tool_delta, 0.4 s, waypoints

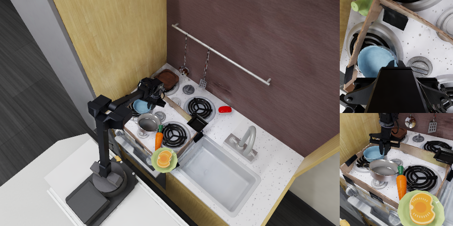R -71 834 529, -22 97 6, 95 23 -22, 6. Camera 946, 1 86 51, 100 -1 0

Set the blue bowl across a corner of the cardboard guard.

R498485466500499499494
